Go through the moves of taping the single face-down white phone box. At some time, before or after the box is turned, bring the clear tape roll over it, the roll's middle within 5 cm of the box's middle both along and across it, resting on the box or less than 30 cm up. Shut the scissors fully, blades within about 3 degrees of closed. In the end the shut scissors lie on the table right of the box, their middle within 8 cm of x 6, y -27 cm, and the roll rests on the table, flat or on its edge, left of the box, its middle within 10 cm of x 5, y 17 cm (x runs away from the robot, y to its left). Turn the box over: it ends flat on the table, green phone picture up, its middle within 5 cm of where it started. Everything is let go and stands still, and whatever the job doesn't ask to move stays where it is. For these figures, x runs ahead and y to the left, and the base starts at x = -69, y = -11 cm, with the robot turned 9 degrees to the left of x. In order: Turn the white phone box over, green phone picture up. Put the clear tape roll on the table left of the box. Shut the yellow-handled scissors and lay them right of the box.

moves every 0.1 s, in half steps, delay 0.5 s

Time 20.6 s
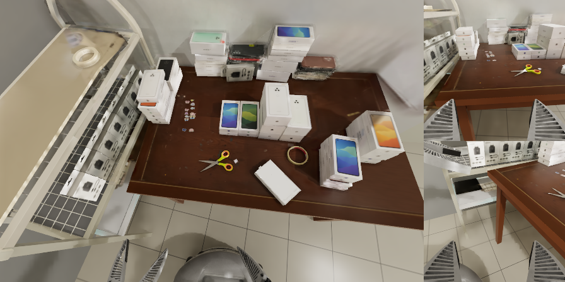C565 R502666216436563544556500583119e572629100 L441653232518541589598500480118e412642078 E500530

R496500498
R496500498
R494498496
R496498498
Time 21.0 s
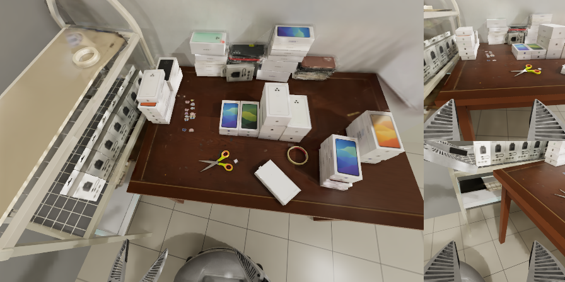C565 R500666215435564540553501585119e572628101 L441653232518541589598500480118e412642078 E500530

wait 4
B505499497
B510498494
B514498491
B518497490
B520496489
B521495489
B522495489
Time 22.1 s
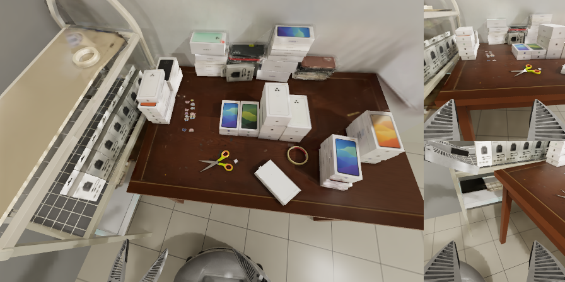C565 R500666214434564540552501585119e572628101 L441653233518541589598500480118e412642079 E500530

B522495489
B522495489
B522495489
B522495489
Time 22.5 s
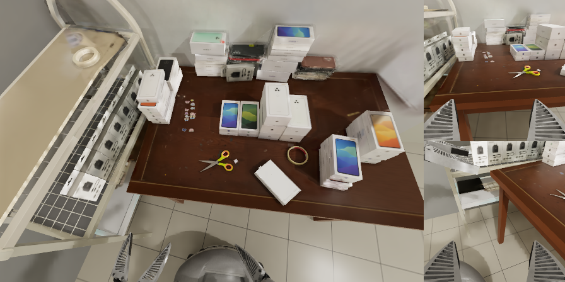C565 R502666218435564541554501584119e572628103 L443653237520541589598500479118e412642083 E500530

B522495489
B522495489
B522495489
B521495489
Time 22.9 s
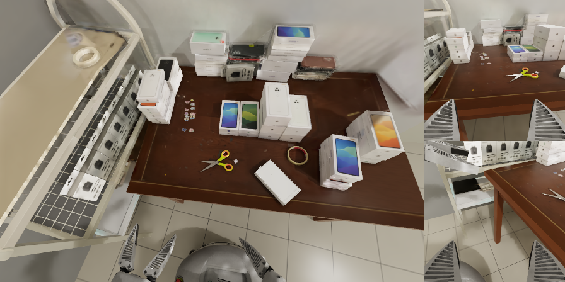C565 R505666223436564543556501583119e573628106 L447653243522541588597500476118e412642090 E500530

B521494489
B521494489
B522495489
B522495489
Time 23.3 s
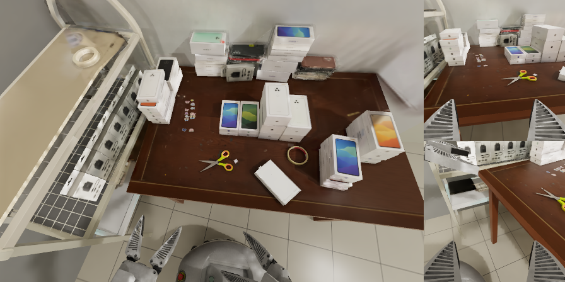C565 R508666227437564544558501582119e573628110 L451653249524541588597500474118e413642097 E500530

B522495489
B522495489
B522495489
B522495489
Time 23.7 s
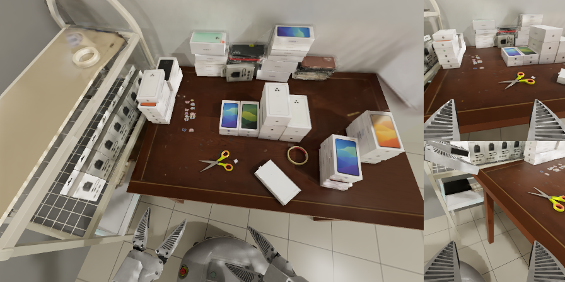C565 R512666232438564545559501580119e574628113 L455653255526541587596500472118e413642104 E500530

B522495489
B522495489
B522495489
B522495488
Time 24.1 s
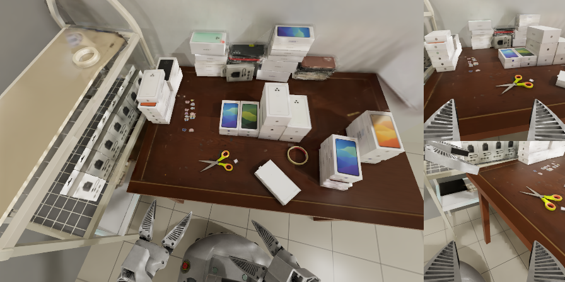C565 R516666236439564547561501579119e575628116 L459653261527541587595500470118e414642111 E500530

B521495489
B521495489
B521495489
B522495489
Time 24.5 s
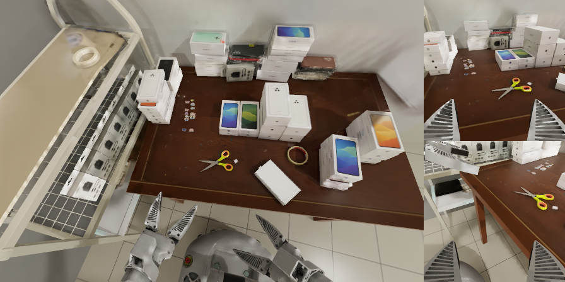C565 R519666241440564548563501578119e576628119 L463653267529541586595500468118e415642117 E500530

B522495489
B522495489
B522495488
B522495488
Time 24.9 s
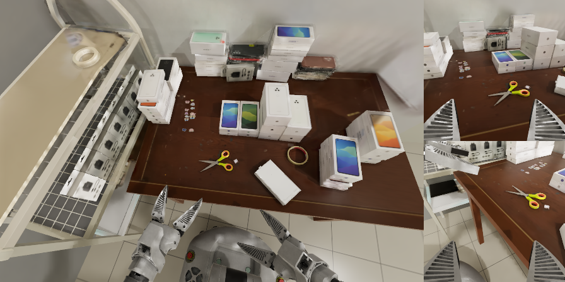C565 R523666245441564549565501576119e577628122 L468653272531541585594500466118e416642124 E500530

B522495489
B522495489
B522495489
B522495489
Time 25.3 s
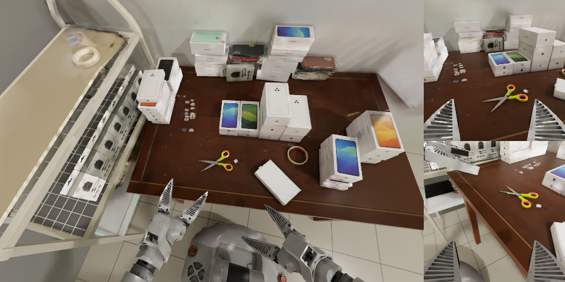C565 R527666249442564551566501575119e578628125 L472653278533541585593500464118e417642131 E500530

B522495489
B522495489
B522495489
B522495489
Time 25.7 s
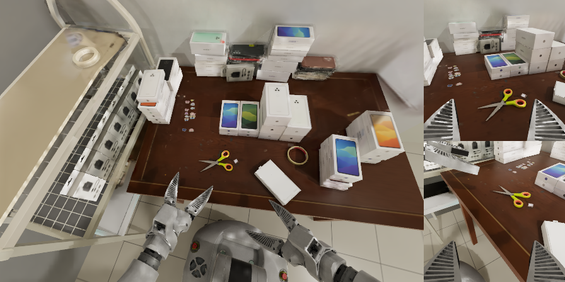C565 R531666254443564552568501573119e579628128 L477653283535541584592500461118e419642137 E500530

B522495489
B522495489
B522495489
B522495489
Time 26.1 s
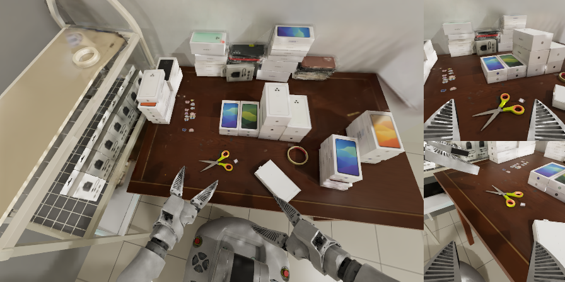C565 R535666258445564553570501572119e581628131 L482653288537541583591500459118e420642144 E500530

B522495489
B522495488
B522496488
B522496489
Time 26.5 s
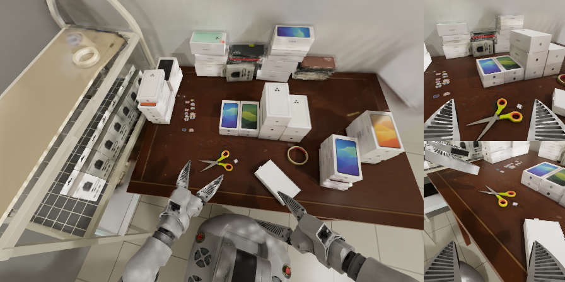C565 R539666262446564555571501570119e582628134 L487653293539541582590500457118e422642151 E500530

B522496489
B522495489
B522495489
B522495489
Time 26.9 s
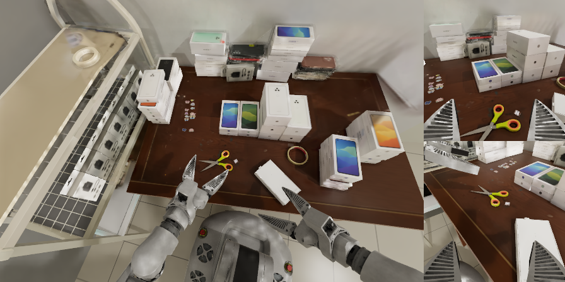C565 R544666266447564556573501568119e583628137 L492653298541541581589500455118e424642157 E500530

B522495489
B522495489
B522495489
B522495489
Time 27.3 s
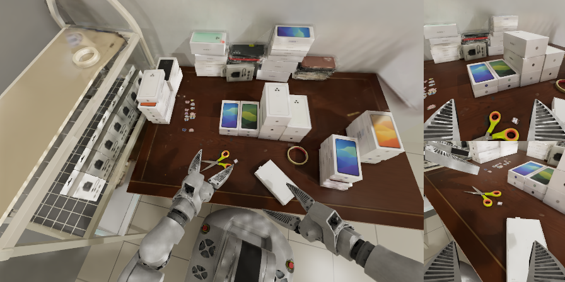C565 R548666269448564557574501567119e585628140 L497653303543541580588500453118e425642164 E500530

B522496489
B522496489
B522496489
B522495489
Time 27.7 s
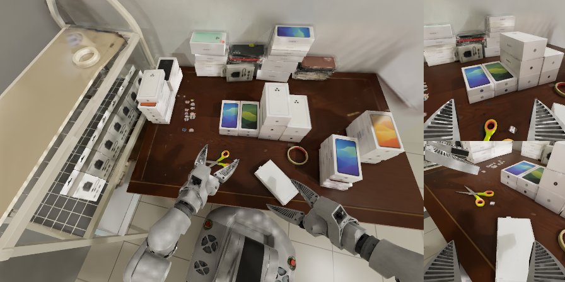C565 R552666273450564558576501565119e586628143 L502653308544541579587500451118e428642170 E500530

B522495488
B517496492
B512497495
B507498498
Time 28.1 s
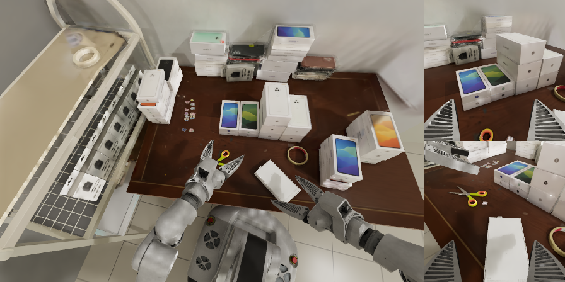C565 R557666277451564559577501563119e588628146 L507653313546541578586500449118e430642177 E500530

hold
hold
hold
hold
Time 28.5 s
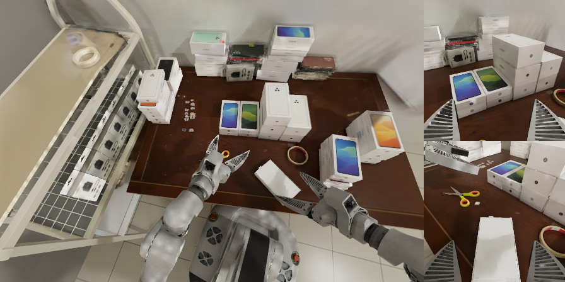C565 R561666280452564560579501562119e589628148 L512653317548541577585500448118e432642182 E500530

R490516511496500495500
R481534522490500492500
R481544535485502487500
R482542541487502486500
R483532539488502488500
R490518527491502491500
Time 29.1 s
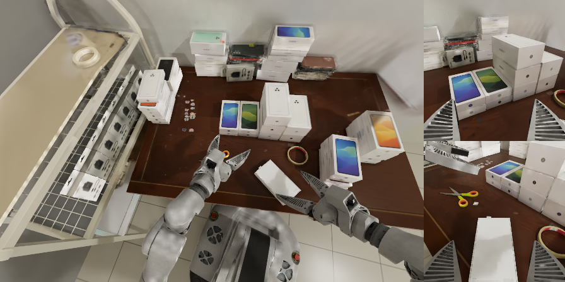C565 R561667281452564560578501562119e589628150 L513653318548541577585500447118e432642183 E500530

R493514523494502492500
R494520520495502494500
R495520518495502494500
R496516515495502494500
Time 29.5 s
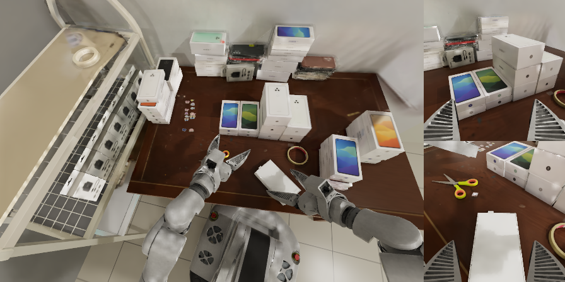C565 R555676286457573553578501562119e585625159 L513653318548541577585500447118e432642183 E500530

R498512514496502495500
R501510511498502495500
R503506507
R502506505
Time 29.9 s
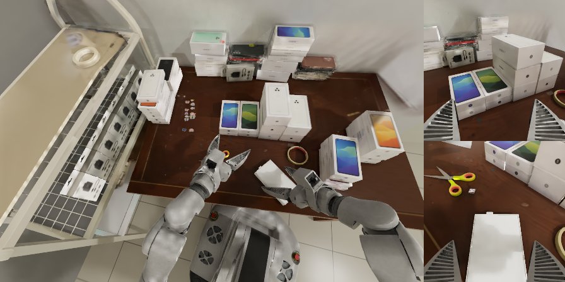C565 R553680290460578549579501562119e581622166 L513653318548541577585500447118e432642183 E500530

R503510507497502497500
R502512508496500495500
R500506509
R501502506499500498460
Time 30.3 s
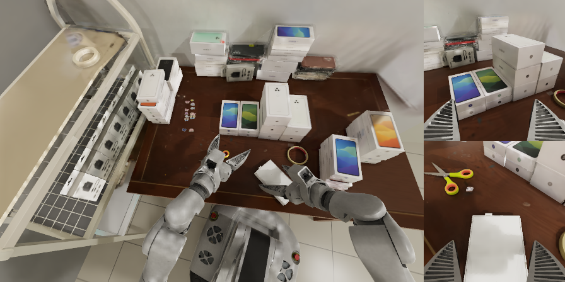C565 R551683292463580547579500562119e579620170 L513653318548541577585500447118e432642183 E500530

R502500504499500498460
R503500501499500498460
R502500499502500499460
R503500501502500499460
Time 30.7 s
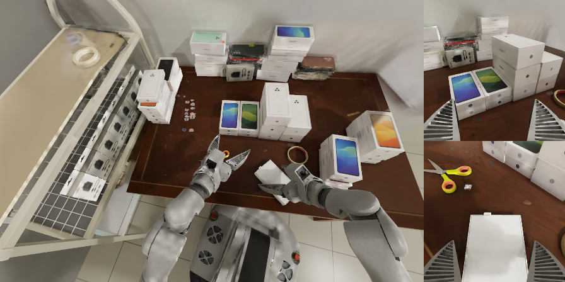C565 R551685293464581546579501561119e577619172 L513653318548541577585500447118e432642183 E500530

R504502500499502498460
R505500502
R505500502
R504500500
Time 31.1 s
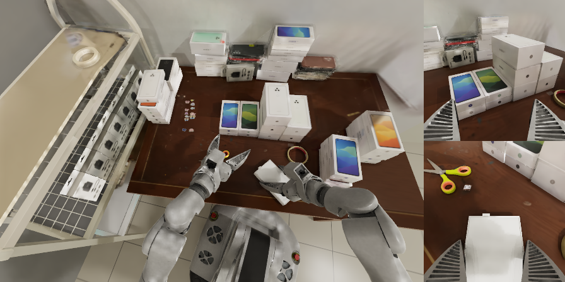C565 R551684293464582545579500562099e577618173 L513653318548541577585500447118e432642183 E500530

R504500500
hold
hold
hold
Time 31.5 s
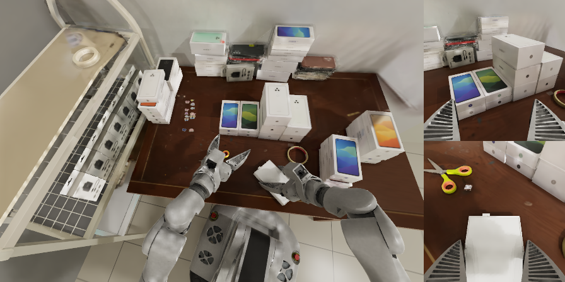C565 R550685293464582545579500562099e577619173 L513653318548541577585500447118e432642183 E500530

R503476501501500502490 L501500493495502494500
R500450500500502504490 L503500483490504487500
R498440501499506518490 L506500475486506478500
R493448499499510531490 L510500469482508475500
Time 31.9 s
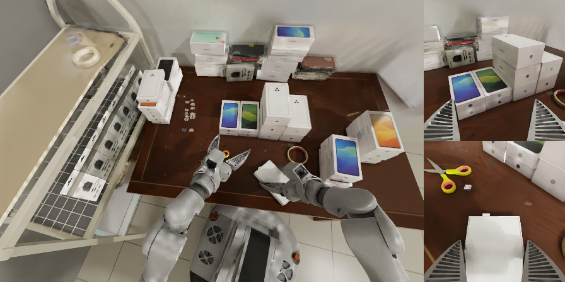C565 R551685293465582545579500561099e577618173 L513653318548541577585500447118e432642183 E500530

R492462493497512537490 L509502467481508473500
R489472485494512540490 L512500468481508473500
R490472487496512539490 L510500469481508473500
R491472489495510537490 L510502469479508474500
R488472488496510539490 L512502468479508474500
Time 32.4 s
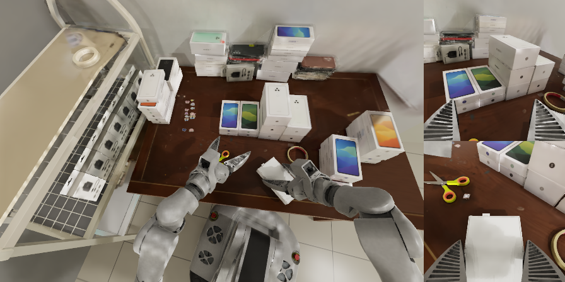C565 R553676294461579547582505558099e578617173 L513652315555542572583487445118e433643182 E500530

R491468491496512539490 L514500469481508473500
R486472489496512539490 L516500468481508473500
R486472489496512539490 L516502468481508473500
R486476489496510539490 L519502469481508473500e494500496
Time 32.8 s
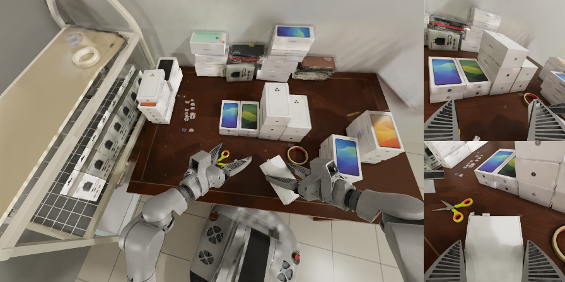C565 R553669293447568550583527549099e579618172 L514653308566539564575465444118e434644180 E500530

R487478491497510541490 L519504469479508474500e490498498
R488478492499512540490 L513510472481506478500
R488478492498512538490 L515510471480506476500
R488484492496512539490 L523504468481508473500
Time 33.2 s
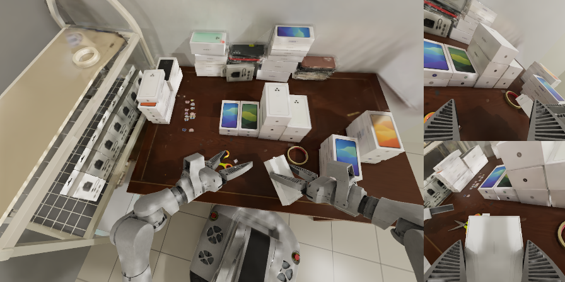C565 R555663292437555555578549540099e579619171 L516653302577534555563444446118e435644179 E500530

R489484494499512540490 L523504469481508473500
R489486494499512540490 L526504470479508474500e488498499
R490488493498512538490 L528504470479508474500e485498500
R493490494498512538490e489520481 L522516472480506476500
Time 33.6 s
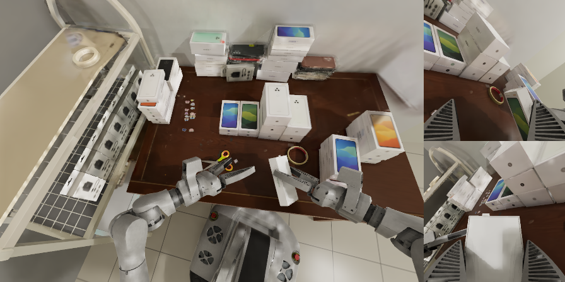C565 R555659291431539561566568532099e578622169 L520653296585526546549427452118e434644178 E500530

R492490493499514540490e488520479 L526512470482506475500
R502494495498514538490 L529508471481508473500
R498494495499512536490 L528506474482508475500e483496506
R495490498500508524490 L519504485488504483500e476494505
